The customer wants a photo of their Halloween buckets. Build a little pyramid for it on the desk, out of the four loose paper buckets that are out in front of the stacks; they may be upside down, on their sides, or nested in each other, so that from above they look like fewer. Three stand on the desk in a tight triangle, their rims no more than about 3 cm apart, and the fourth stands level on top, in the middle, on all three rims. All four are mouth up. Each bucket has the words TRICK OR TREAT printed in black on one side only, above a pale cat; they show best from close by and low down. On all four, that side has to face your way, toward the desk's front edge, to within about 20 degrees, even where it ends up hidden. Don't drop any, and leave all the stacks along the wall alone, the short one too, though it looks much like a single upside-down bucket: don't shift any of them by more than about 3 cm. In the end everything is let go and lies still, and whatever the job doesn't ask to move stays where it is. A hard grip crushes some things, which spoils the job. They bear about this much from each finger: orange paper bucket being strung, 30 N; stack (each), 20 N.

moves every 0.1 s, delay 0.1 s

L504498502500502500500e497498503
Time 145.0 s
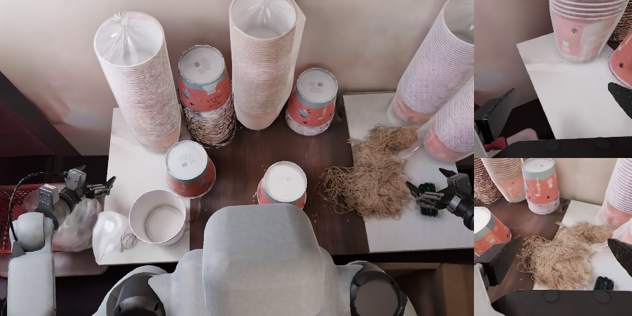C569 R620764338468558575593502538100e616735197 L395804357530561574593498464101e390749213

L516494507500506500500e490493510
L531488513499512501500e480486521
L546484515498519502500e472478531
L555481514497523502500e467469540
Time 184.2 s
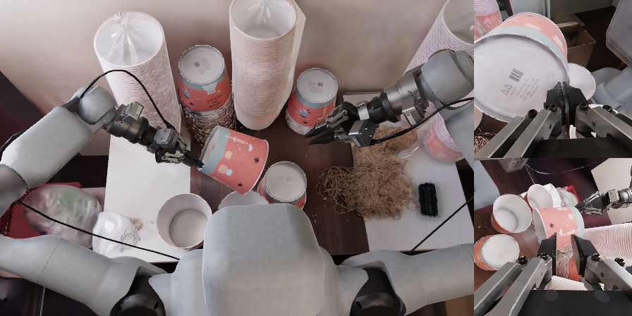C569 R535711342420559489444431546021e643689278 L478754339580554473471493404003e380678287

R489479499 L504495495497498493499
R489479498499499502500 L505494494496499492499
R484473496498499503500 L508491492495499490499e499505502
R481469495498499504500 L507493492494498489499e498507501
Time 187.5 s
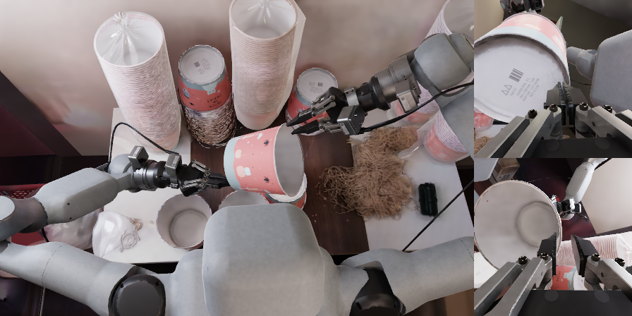C569 R524700341416553486447429547021e639681283 L497733321593470478471477407003e374706286

R489513501499498500500
R491510500
R493508500
R494506499
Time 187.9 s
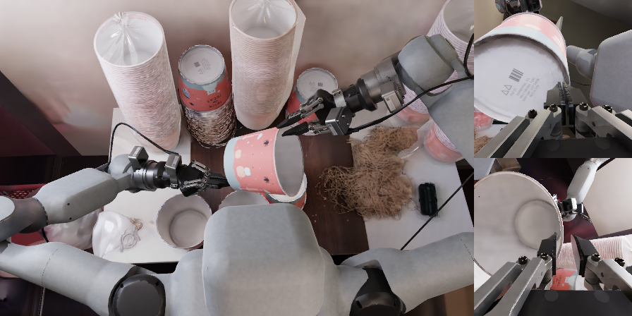C569 R521703341416553485447429547021e638680285 L497733321593470478471477407003e374706286

R495506498
R496506498
R496505498
R496504499
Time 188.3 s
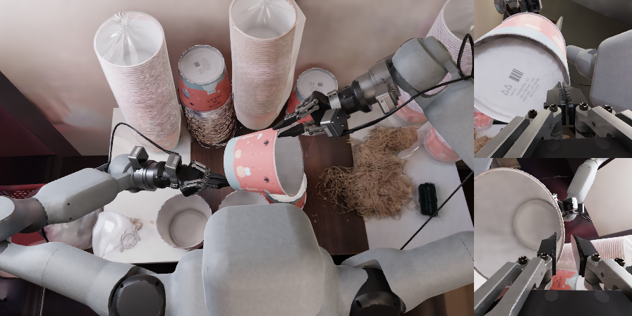C569 R519705341416553485447429547021e638680286 L497733321593470478471477407003e374706286

R497503499
R498503499500499500479
R498503498500499500479e501506503
R499503498500500500487e501506502
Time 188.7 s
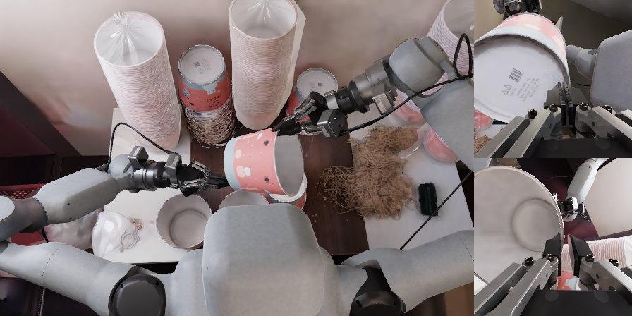C569 R518705341416553485447429547004e638680287 L497733321593470478471477407003e374706286

R500501498
R500501498
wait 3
L500500501500500499514
L500500501500500499511
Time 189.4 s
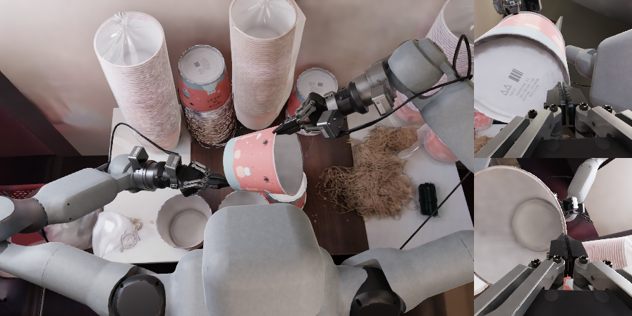C569 R518706341416553485447429547004e638681287 L497733321593469478470477407007e374706286

L500500501500500500508
hold
hold
hold
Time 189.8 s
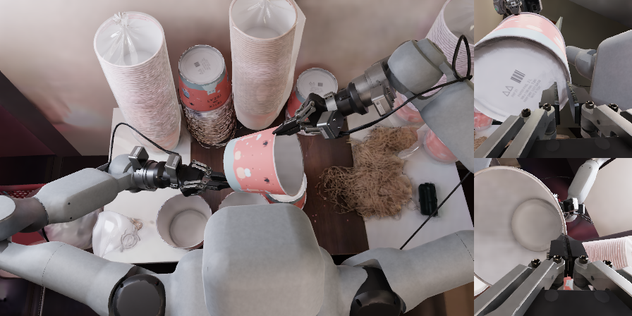C569 R518706341416553485447429547004e638681287 L496733321592469477470477407011e374707286

hold
L487507502
L473514503
L476516504
L477509508499492501511
L472503510499486500511e487506455
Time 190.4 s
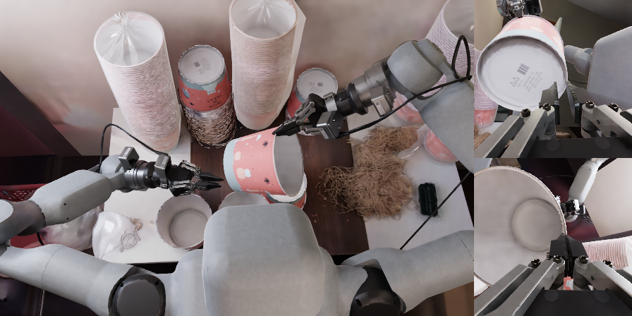C569 R518706341416553484447429547004e638680287 L486736324594469484477478405017e372708280

R496510511495506497497 L479502505499490500508e491507465
R492520522490512494497 L493501500
R489528524487514493497 L501500498
R489528522487514493497 L500502498
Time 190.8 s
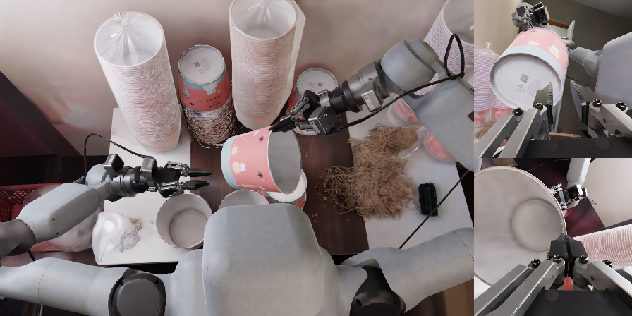C569 R516712347418556489450439561004e636678289 L483736325595469490482477404022e370709273

R493518513493508495497 L500502498
R492518512493507495497 L500502498
R489524517490512494497 L500501498
R492519511493508496497
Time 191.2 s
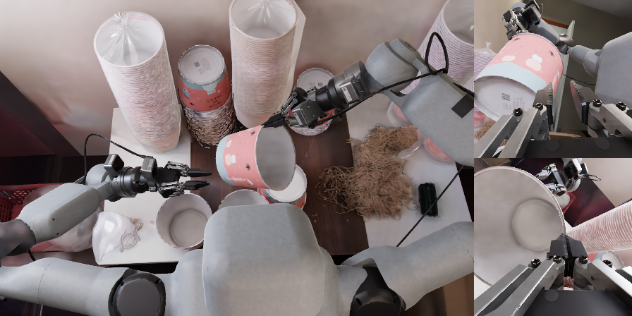C569 R512722354422562494456453576004e632674294 L483736325595469490482477404022e370709273

R493520509493508496497
R489526514490512494497
R492521508493508495497
R492521508493508495497
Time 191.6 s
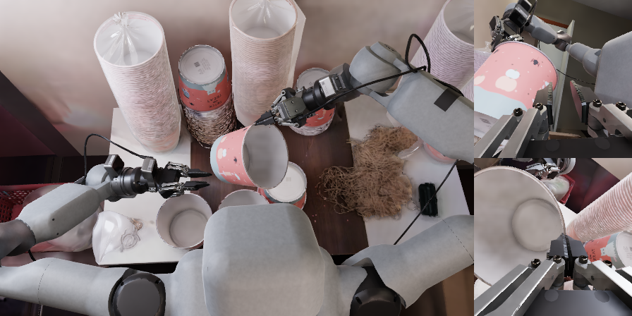C569 R509730358425566497464464586004e628671299 L483736325595469490482477404022e370709273

R490526513491513494497
R488534513489515492497
R489534512489515493497
R489534511489515493497
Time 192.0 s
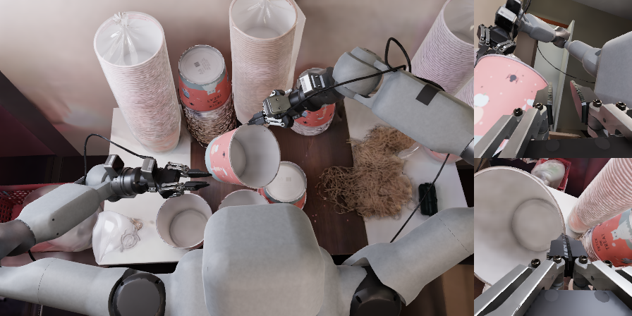C569 R505740364431572502479478595004e623668304 L483736325595469490482477404022e370709273

R490534510490515492497
R490534510490515492497
R490533509490515493497e480498521
R491534509491516492497
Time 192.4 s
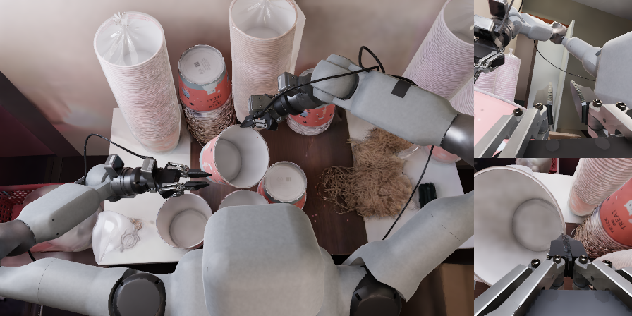C569 R500755368441580506504495600004e614666313 L483736325595469490482477404022e370709273

R491533509491516492497
R491532507491515493497
R492533508492515493497e466487517
R492533507492516492497e459482515
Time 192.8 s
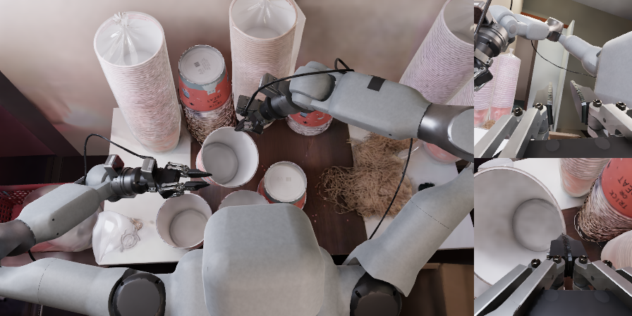C569 R497766371449586507523506597004e605665320 L483736325595469490482477404022e370709273

R495533508493516491497
R496533506493516491497
R495534503492516492497e456491514
R494534500492516492497e450488512
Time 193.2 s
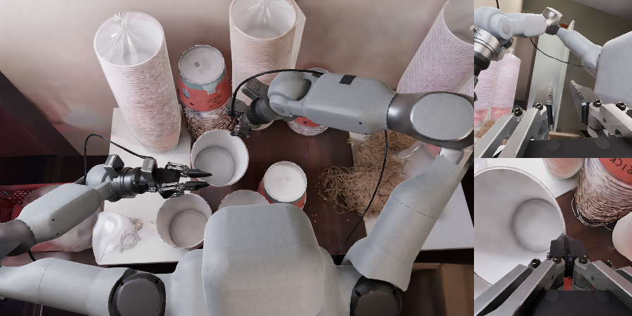C569 R494781372462592507550514586004e588662327 L483736325595469490482477404022e370709273

R498534503494516490497
R500535498493514490497
R501537492491512491497
R501523496494507495497
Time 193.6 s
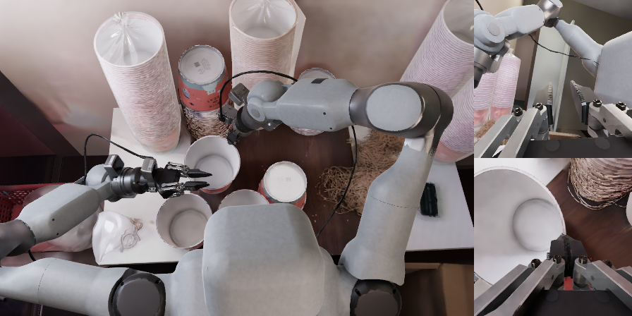C569 R493794370475597503567515573004e575663332 L483736325595469490482477404022e370709273

R501521500498502498497
R501525502
R501520499
R501510499
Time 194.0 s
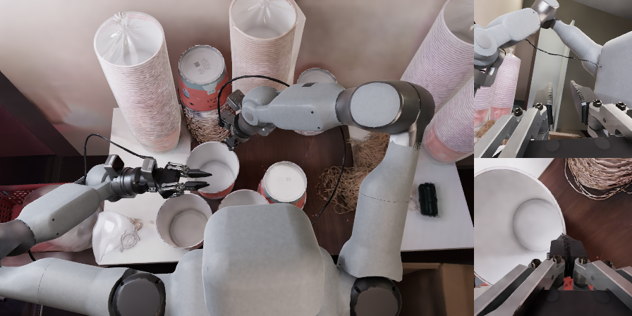C569 R494801370476597502568516572004e571666335 L483736325595469490482477404022e370709273

R499504502
R500504501501500500514
R500503501501500499509
R501494500500499499506
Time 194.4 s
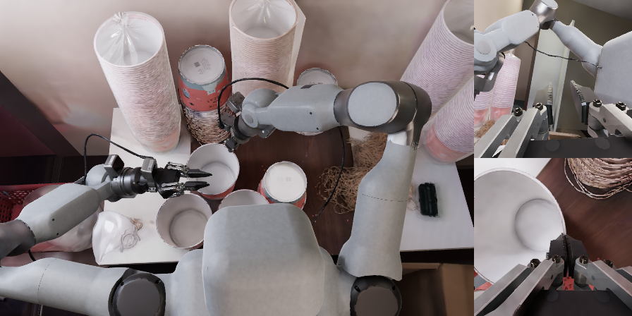C569 R493802371476597503568515572012e571667335 L483736325595469490482477404022e370709273

R501486500e506494496
R500482503e508492494
R500484503
R501488501
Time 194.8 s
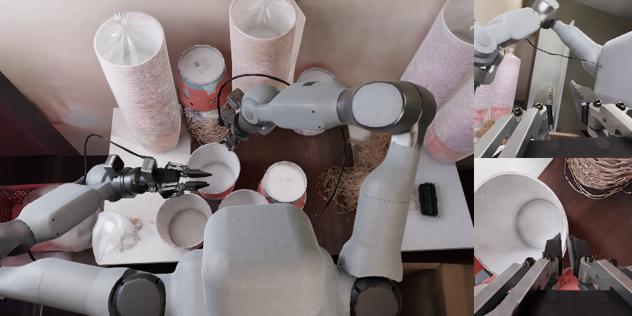C569 R494796371476597503567514572012e572665334 L483736325595469490482477404022e370709273

R501490501
R500492500
R500493500
R500494500
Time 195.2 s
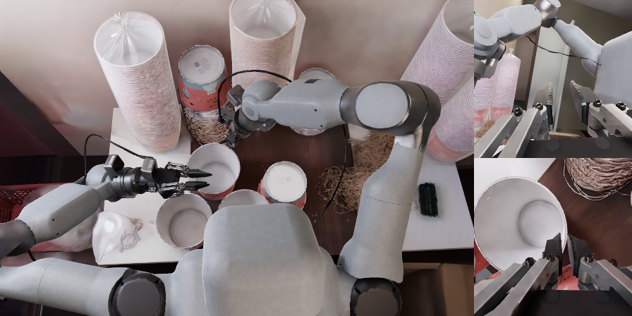C569 R494794371476597503567514573012e573663332 L483736325595469490482477404022e370709273

R500494500
R500494499
R500494499e497493496
R500497499e496494496
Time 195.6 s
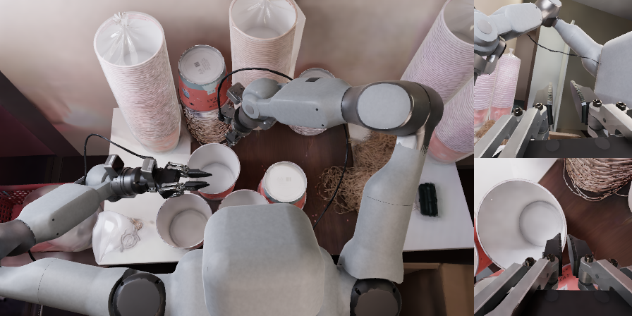C569 R494792371476597502567515572012e573662332 L483736325595469490482477404022e370709273

hold
hold
hold
hold
R514501495503495501510 L502504501503502504500
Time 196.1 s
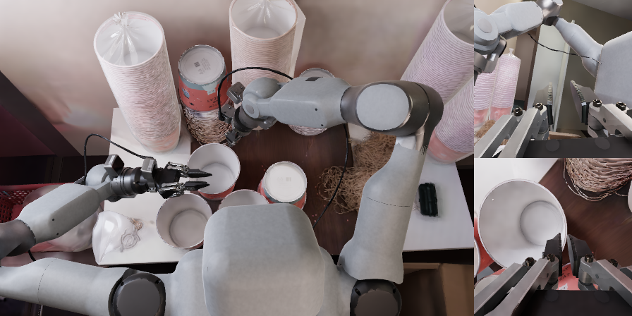C569 R494791371476597503567515572012e575661330 L483736325595469490482477404022e370709273

R528502491505491501510 L503508502506504509500
R536504487505490500507 L503508504507505510500
R535502486504489499500e518486484 L503507504507505510500
R536500486503489499500e512483482 L504507504507505510500
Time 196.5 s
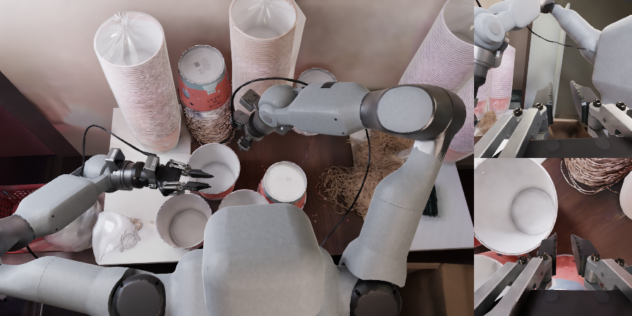C569 R506792368475597506555509583021e582659327 L484741324597483481478482404022e371707275

R539499489504489498500 L504506505508504509500
R525500493502493499500 L502503504505502506500
R523500492501493499500 L502504503504503506500
R529498492502490498500e503486485 L502507502506504508500
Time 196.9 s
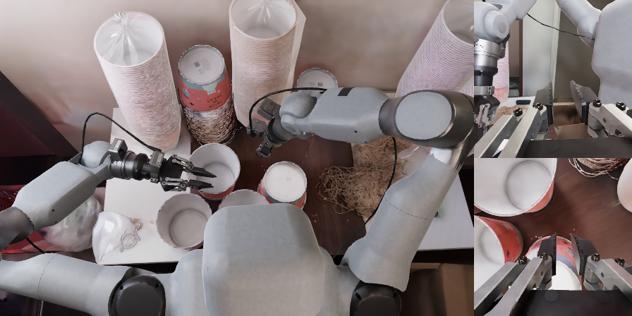C569 R517792364476597507543505590021e587654321 L485743325597495475475486404022e371705277

R536498490502489497500e502483482 L503507504507504510500
R525499494501493498500 L502503504505502506500
R521499494501495499500 L502501503504502505500
R521499495501493498500 L502504502504503506500
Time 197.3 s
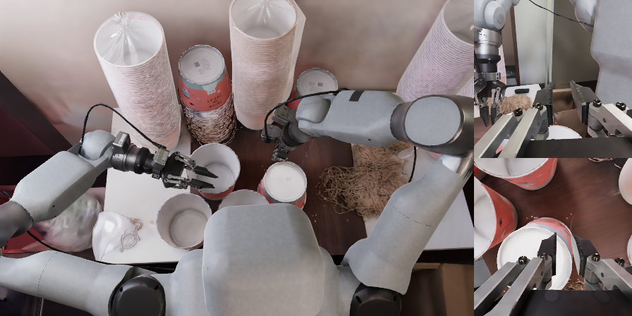C569 R529791361478597506531502595021e589650316 L486746325595509470471491405022e372703279

R521498494501494498500e502492490 L503503503504503505500
R517498496501495499500e501493491 L502503503504502504500
R515499496501496499500 L501503502503501504500
R511500497501497499500 L501501502502501503500
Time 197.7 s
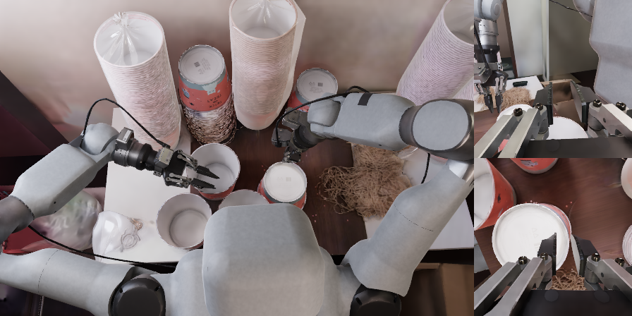C569 R535791360479598505524500597021e590648313 L486748326594515468469493405022e372702280

R509500497500497499500 L502500501502501502500
R506499498 L502500501
R503499501 L502502501502502503500
R501499502 L502504501504503506500
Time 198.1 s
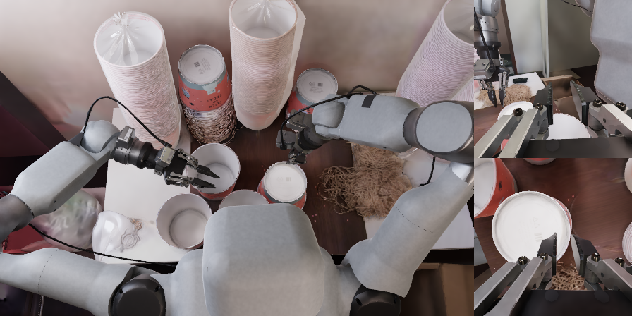C569 R537791359480598505522500598021e591647312 L487748326592519467468493406022e373701281

L502503502505503506500
L503503503505503506500
L503504502504503506500
L502501501503502504500
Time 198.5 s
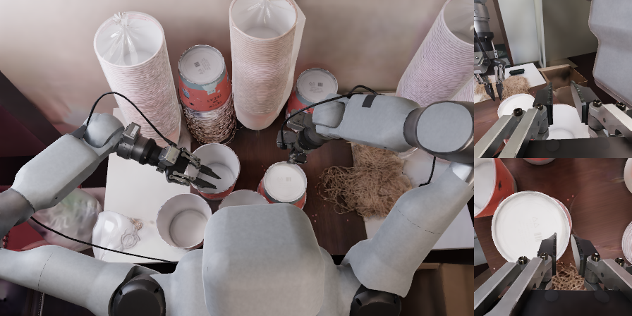C569 R537791359480598505522500598021e591647312 L487751327588530464464496407022e373699283

hold
hold
hold
hold
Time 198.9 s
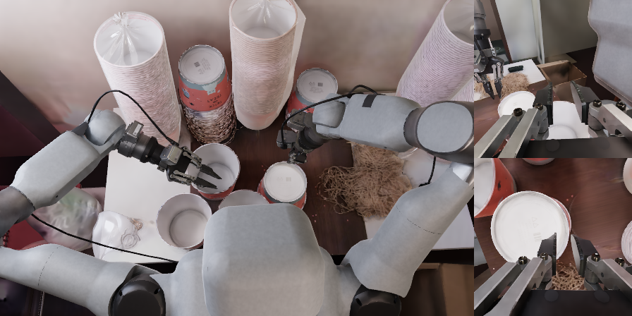C569 R537791359480598505522500598021e591648313 L487750327588531464464497407022e374699284

R501515500
R502530501501500500500
R503527498
R501519498
R500516501
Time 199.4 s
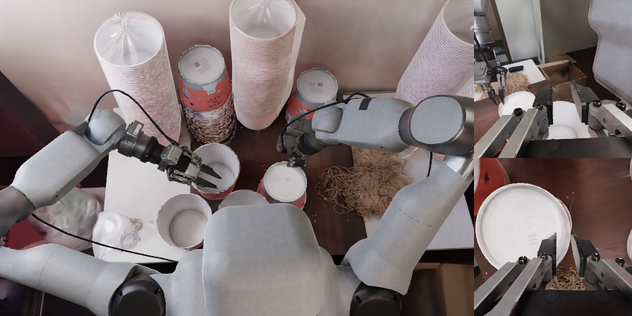C569 R538799359480598506522499598021e591652317 L487750327588531464464497407022e374698284

R500511499500500500479
R499504499500499500479
R500502499500500500487
R500502499
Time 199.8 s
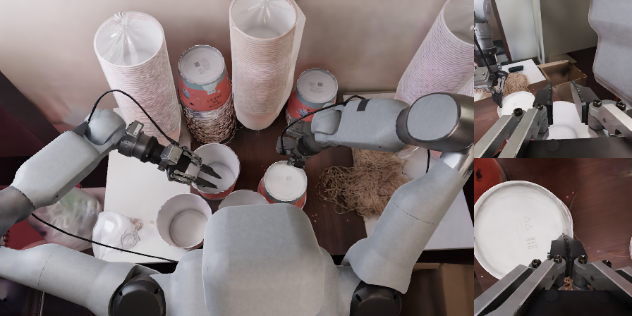C569 R538802360479598506521499598003e591653319 L487750327588531464463497407022e374698284

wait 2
R500491499
R500481499
R500464500
R500453501
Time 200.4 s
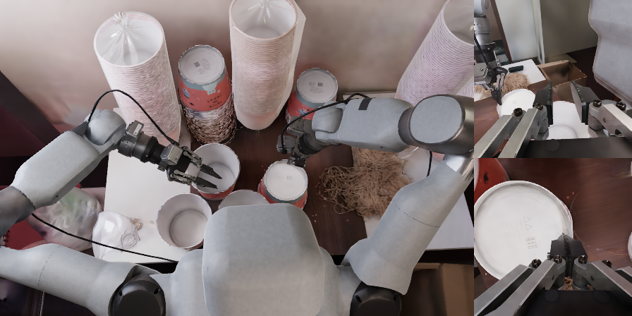C569 R538793359479598505522500598003e591650314 L487750327588531464463497407022e374698284

R500467502
R499488502
R500499498
hold
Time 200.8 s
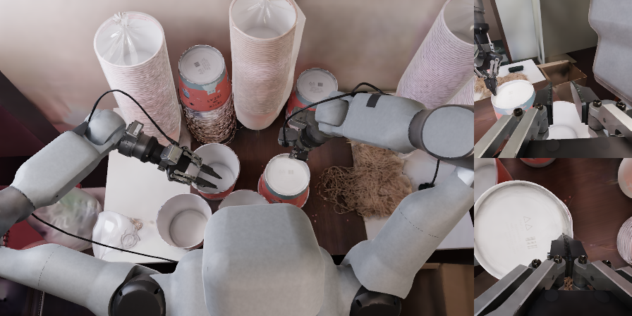C569 R538787359479598506522499598003e592645308 L487750327588531464463497407022e374698283

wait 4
R506477503 L491487519503496497500
R513455505 L481474537506492494500
R512446511501500503497 L475467549508489493500
R508450509500501506498 L475468548507489494500
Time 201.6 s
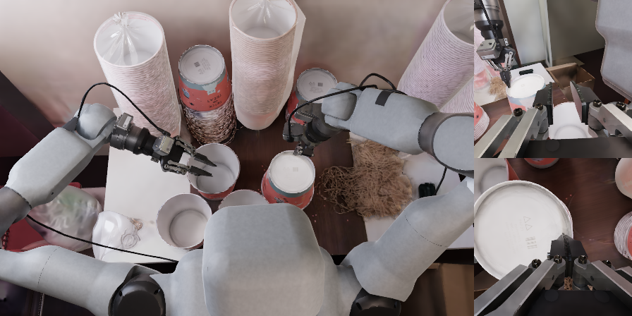C569 R542772359477597503521502598003e597642300 L481741340593527476473506404022e373698282

R503468506499501510497 L479472541506491495500
R499483505499501512497 L482477534506493496500
R498492502497502512498 L484479530505494496500
R498495502498501508497 L489486521503495497500
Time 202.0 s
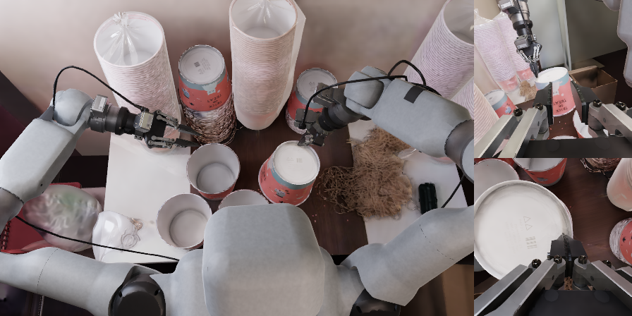C569 R541765360462593501522508597003e605644295 L475732353597522486483514402022e373698281

R496494502498501511497 L495495509502498499500
R492491500497501516498 L498499502
R492492501495502519497
R492492500495502519497
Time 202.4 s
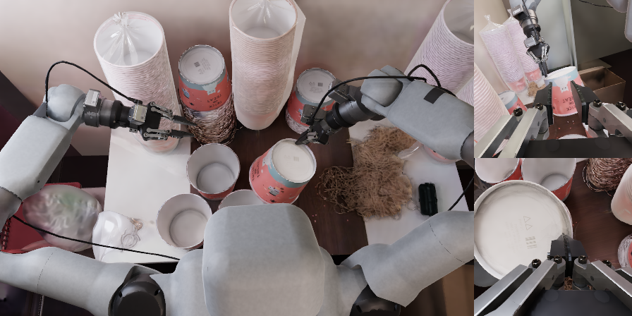C569 R538761359442581497520518596003e614651295 L474731354597522488484515402022e373698281

R492494500495502519498
R491494499496502519498
R490495499496502519497
R489495498496502519498
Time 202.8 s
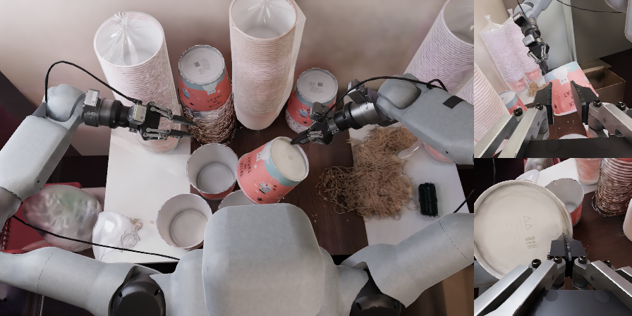C569 R533759358422562494516529594003e623662296 L474731354597522488484515402022e373698281

R489496497495502519498
R489496497495502519497 Le501495500
R489496497496503519498 Le501495500
R489496496496503519497
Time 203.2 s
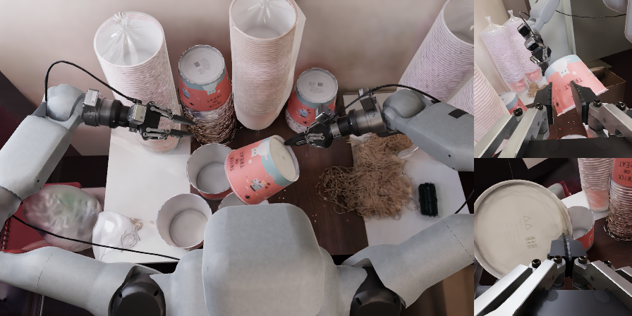C569 R528756356408538494509538592003e629674299 L474731354597522487484516403022e373697281

R488496493495502519498
R488497493495502519498
R488497493496503519498
R488497493496503519498
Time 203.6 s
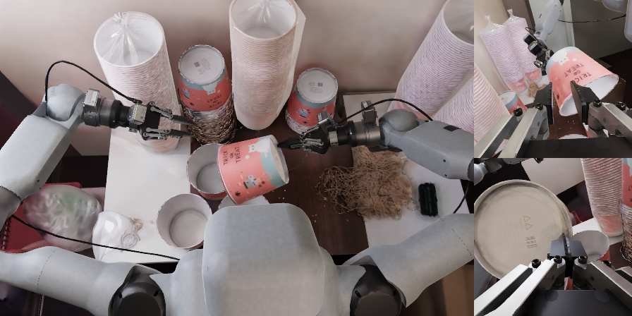C569 R523754354401511496501545589003e632686302 L474731354597522487484515403022e373697281

R486496491495503519498
R486496490495503518498
R487496489496503517498
R488496490496503515498e502531506
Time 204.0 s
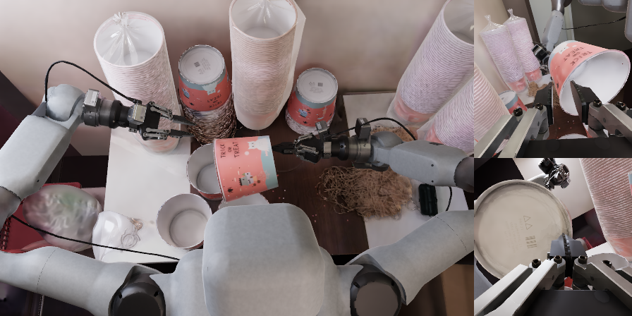C569 R519751351401488500494549587003e633695306 L474731354597522488484515402022e373697281

R489498492496502512498e502528504
R492496494498502510498
R494497495499502508498
R494498495498501506498
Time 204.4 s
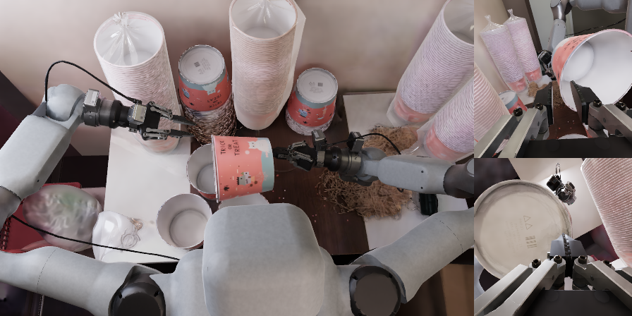C569 R515750348404473504489551585003e633705307 L474731354597522488484515403022e373697281

R494499496498500505498e503518497
R494498496499501505498e504519495
R496498499499502505498
R496498498499501505498
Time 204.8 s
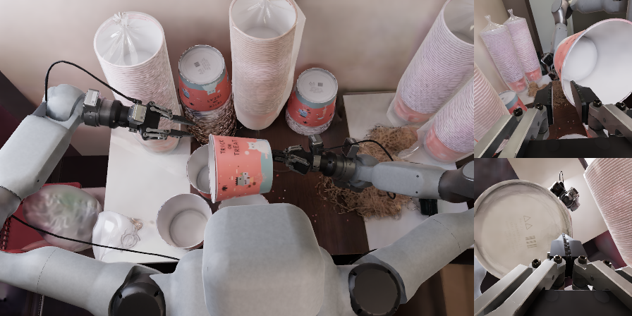C569 R514749347406467506487552585003e634710307 L474731354597522488484515403022e373697281

R497499498500500503498
R498501499e502507497
Re503505496
hold
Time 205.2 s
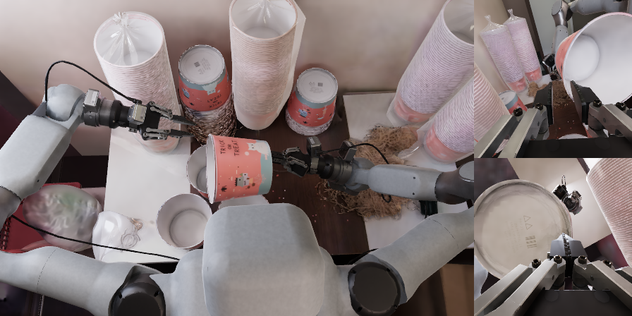C569 R513749346407465506486551585003e633712307 L474731354597522488484515403022e373697281

hold
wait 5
L508501496499498499500
L515502494499497499500
L516503490499499499500
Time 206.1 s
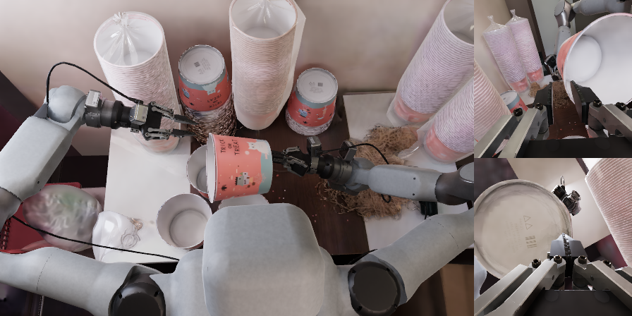C569 R513749347407465506486551585003e634713307 L478731353597521490487515402022e373697280

L513502491500499499500
L510502494
L508502495
L507502497
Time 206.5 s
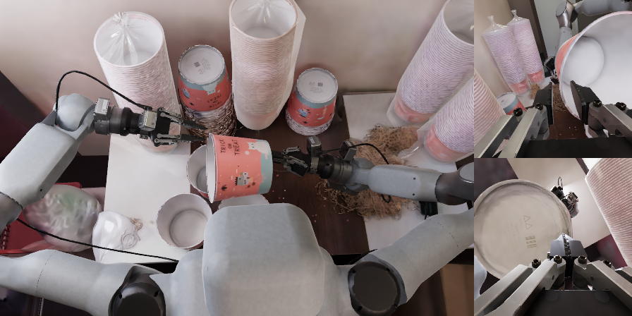C569 R513749347407465506486551585003e634713307 L481732352598520492488515402022e372698279

L508502498
L508503498
L506503498
L504502498500500500478
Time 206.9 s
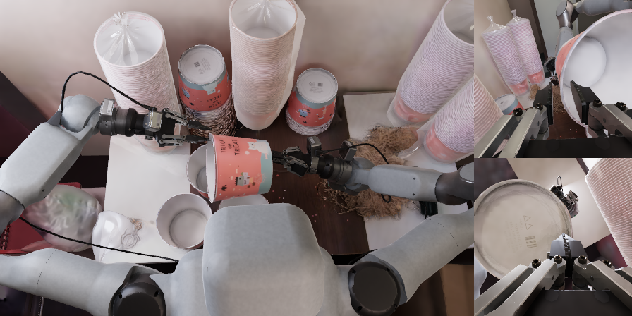C569 R513749347407465506486551585003e634713307 L484732352598520492488515402018e373697280

L503502498500500500478
L502501498499500500487
hold
hold
